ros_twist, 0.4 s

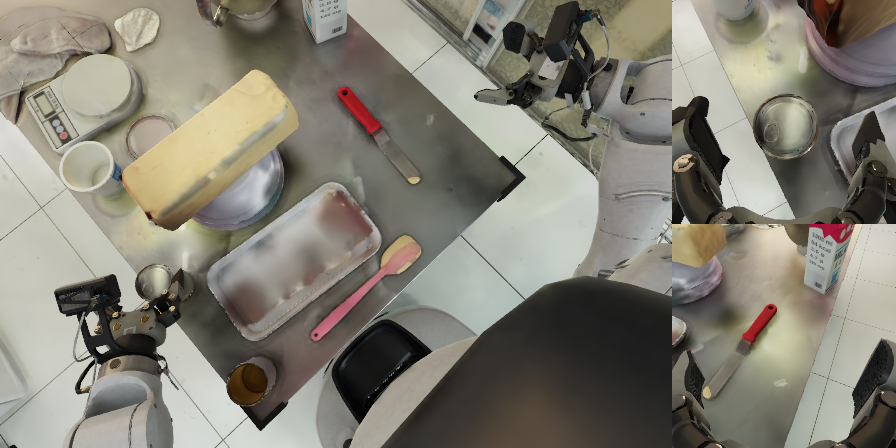R 355 -445 216, 89 37 -24, 38 -92 0, 121. L 471 188 140, 74 -38 -55, -46 -89 0, 103. Camera 229 -2 796, 16 -15 -98, -68 -74 0

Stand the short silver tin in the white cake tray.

right_twist: {linear: {x: 0.000, y: 0.000, z: 0.000}, angular: {x: 0.00, y: 0.00, z: 0.00}}
right_gripper: {position: 0.121}
left_twist: {linear: {x: 0.004, y: 0.004, z: -0.101}, angular: {x: 0.00, y: 0.00, z: 0.00}}
left_gripper: {position: 0.103}
